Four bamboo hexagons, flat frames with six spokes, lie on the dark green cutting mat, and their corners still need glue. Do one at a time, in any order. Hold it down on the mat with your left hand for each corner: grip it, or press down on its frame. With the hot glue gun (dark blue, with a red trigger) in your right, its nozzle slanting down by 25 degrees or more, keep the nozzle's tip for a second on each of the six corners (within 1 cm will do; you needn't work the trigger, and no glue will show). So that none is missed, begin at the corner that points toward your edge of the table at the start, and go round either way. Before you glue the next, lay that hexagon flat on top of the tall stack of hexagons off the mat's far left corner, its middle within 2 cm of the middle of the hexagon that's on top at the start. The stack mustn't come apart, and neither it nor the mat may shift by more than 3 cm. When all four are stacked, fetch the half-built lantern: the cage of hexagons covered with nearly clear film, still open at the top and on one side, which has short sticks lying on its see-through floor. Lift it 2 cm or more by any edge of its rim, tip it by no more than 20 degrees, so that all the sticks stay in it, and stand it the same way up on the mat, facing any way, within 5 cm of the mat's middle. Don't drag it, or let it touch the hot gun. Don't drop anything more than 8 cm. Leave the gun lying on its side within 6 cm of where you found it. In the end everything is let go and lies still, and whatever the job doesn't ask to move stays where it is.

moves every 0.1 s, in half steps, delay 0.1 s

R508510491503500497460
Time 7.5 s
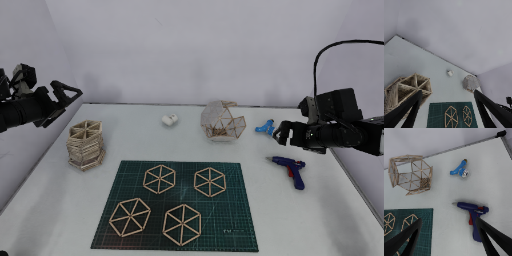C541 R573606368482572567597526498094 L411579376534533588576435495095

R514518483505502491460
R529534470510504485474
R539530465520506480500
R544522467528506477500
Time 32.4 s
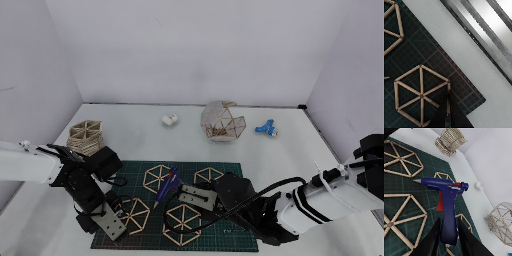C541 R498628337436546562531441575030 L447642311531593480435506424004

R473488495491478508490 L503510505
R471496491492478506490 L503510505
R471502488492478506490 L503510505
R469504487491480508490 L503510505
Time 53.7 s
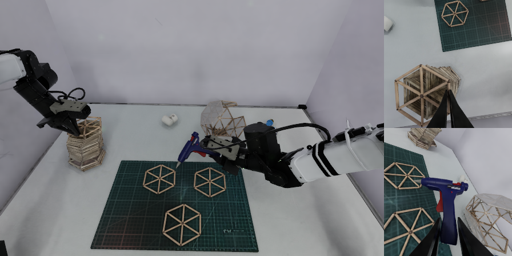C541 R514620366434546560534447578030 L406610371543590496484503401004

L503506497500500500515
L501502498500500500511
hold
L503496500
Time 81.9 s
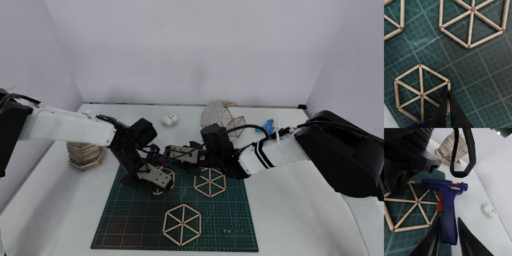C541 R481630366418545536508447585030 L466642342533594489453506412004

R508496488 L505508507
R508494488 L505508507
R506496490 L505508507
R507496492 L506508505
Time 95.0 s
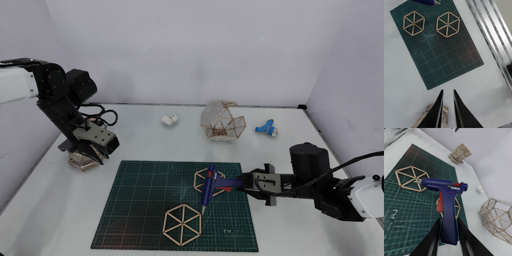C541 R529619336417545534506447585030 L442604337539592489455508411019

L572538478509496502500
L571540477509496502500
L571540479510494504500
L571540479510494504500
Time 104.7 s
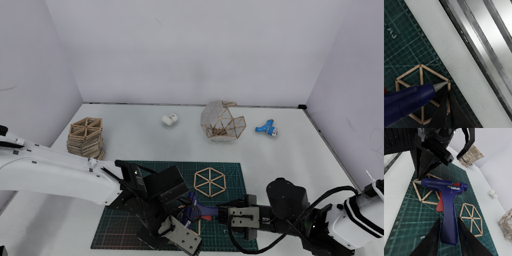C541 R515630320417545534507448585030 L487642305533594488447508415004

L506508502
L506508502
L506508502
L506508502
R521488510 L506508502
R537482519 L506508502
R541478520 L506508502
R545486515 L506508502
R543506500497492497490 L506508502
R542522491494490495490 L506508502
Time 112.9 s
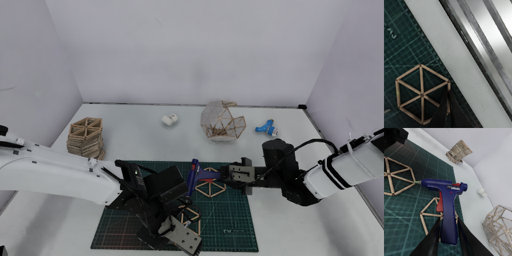C541 R517627349415542533506446584030 L487642305533594488447508415004

R492518506494506498490 L506508502
R493514505494506498490 L507508504
R495504506497506500490 L506508502
R495496506 L506508502
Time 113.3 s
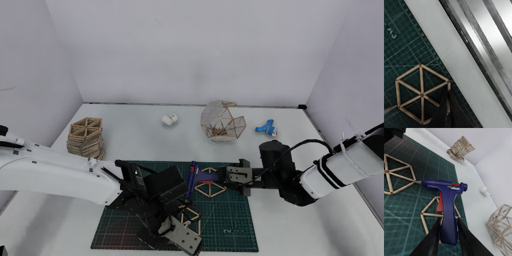C541 R517630349416544532505447585030 L487642305533594488447508415004

R495498506 L506508502
R495496506 L506508502
R496496505 L506508502
R496496505 L506508502
R499496504 L506508502
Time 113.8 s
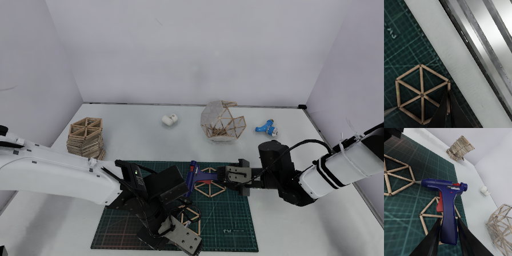C541 R516630349417544533506448585030 L487642305533594488447508415004

R499496504 L506508502
R500496503 L506508502
L506508502
L506508502
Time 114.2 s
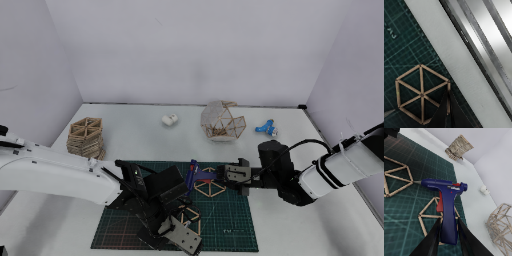C541 R516630349417544534508448585030 L487642305533594488447508415004

L506508502
L506508502
L506508502
L506508502
L506508502
L506508502
L506508502
L506508502
R478488489 L506508502
R462480480 L506508502
R456476478 L506508502
R459480480 L506508502
R469488489 L506508502
R475494492497506500490 L506508502
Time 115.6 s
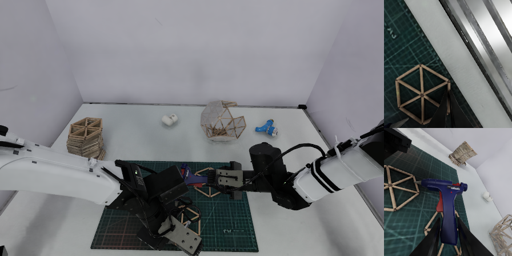C541 R509628344416543532505447585030 L487642305533594488447508415004

R480496496498506499490 L506508502
R481498494 L506508502
R483500496 L507508504
R489504498 L506508502
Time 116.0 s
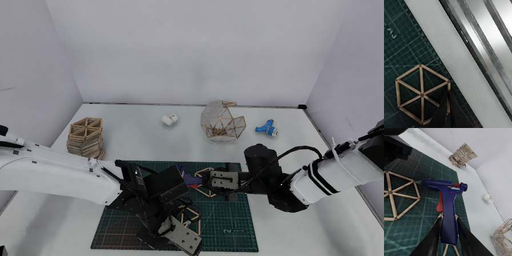C541 R505627343416543533506447584030 L487642305533594488447508415004

R490510499496506499490 L506508502
R492516501496504499490 L506508502
R492518501 L506508502
R493516502 L506508502
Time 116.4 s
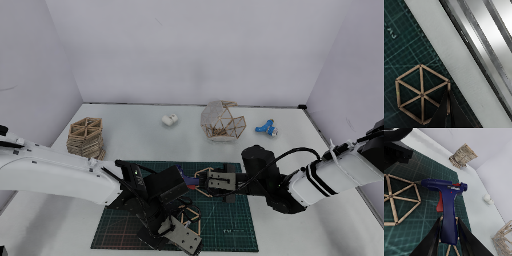C541 R504628342416543533506448585030 L487642305533594488447508415004

R496512502 L506508502
R496506505 L506508502
R496504505 L506508502
R497506503 L506508502
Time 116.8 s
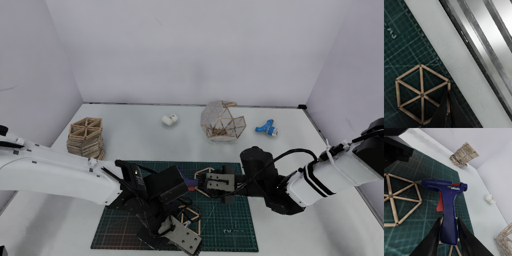C541 R504629342416543533506448585030 L487642305533594488447508415004

R497506503 L506508502
R497506503 L506508502
R499504502 L506508502
L506508502
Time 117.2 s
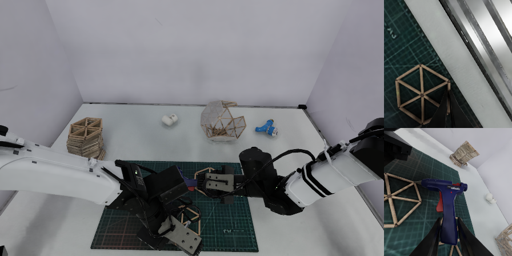C541 R503630342417544533507448585030 L487642305533594488447508415004

L506508502
L506508502
L506508502
L506508502
L506508502
L506508502
L506508502
L506508502
L506508502
L506508502
L506508502
R500494476 L506508502
R500488457 L506508502
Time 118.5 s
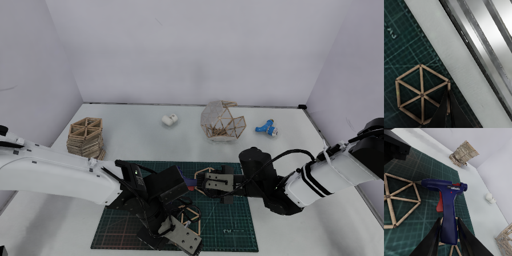C541 R503629342417544534507448585030 L487642305533594488447508415004

R501486450 L506508502
R505484451 L506508502
R509486463 L506508502
R511490469503506503490 L506508502
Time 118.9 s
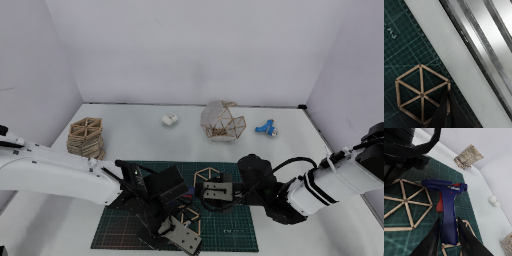C541 R502629334416545531505449586030 L487642305533594488447508415004

R511490472503506503490 L506508502
R511488478503506503490 L506508502
R510488482 L506508502
R510488485 L506508502
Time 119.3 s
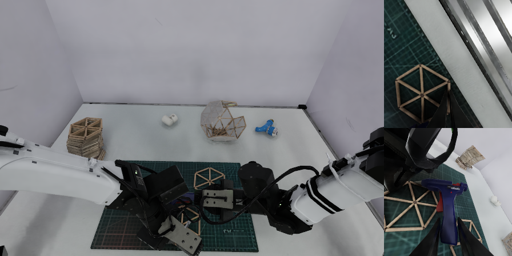C541 R502630330417544532506448585030 L487642305533594488447508415004

R510492485 L506508502
R512496486 L506508502
R512496489 L506508502
R511496494 L506508502
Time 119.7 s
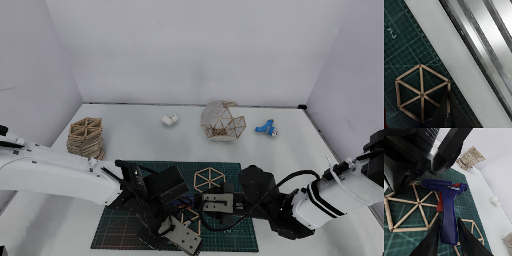C541 R501630328416544533506448585030 L487642305533594488447508415004

R511496496 L506508502
R511496496 L506508502
R511496496 L506508502
R511496496 L506508502
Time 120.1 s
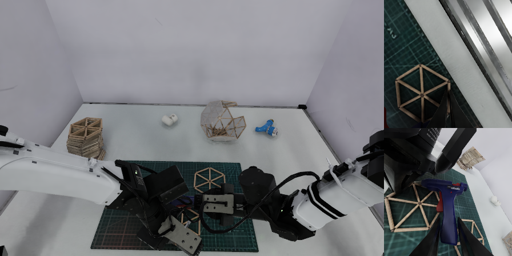C541 R502630328416544533507448585030 L487642305533594488447508415004

R510496498 L506508502
R507496498 L506508502
R504498498 L506508502
L506508502
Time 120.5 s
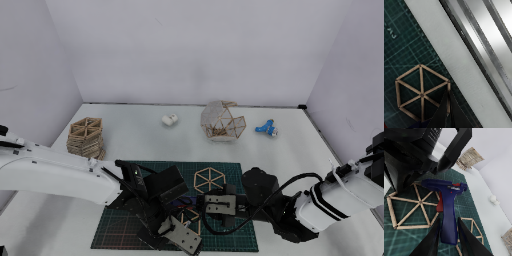C541 R503629328416543534508448585030 L487642305533594488447508415004

L506508502
L506508502
L506508502
L506508502
